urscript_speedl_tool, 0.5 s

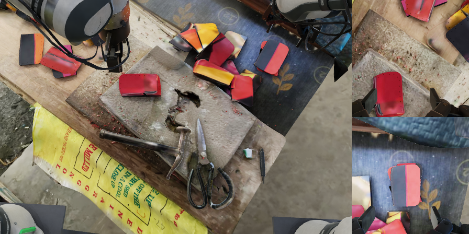R 329 753 540, 1 100 -1, 85 -1 -52, 88. L -121 746 466, 0 100 2, 6 -2 100, 85. Camera 876, 3 93 37, 100 -4 0

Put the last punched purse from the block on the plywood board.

speedl(in_tool([-0.001, 0.001, -0.003, 0.00, 0.00, 0.00]), a=5) # right
rq_move(2) # right
speedl(in_tool([-0.047, -0.009, 0.015, -0.01, 0.00, -0.08]), a=5) # left
rq_move(10) # left
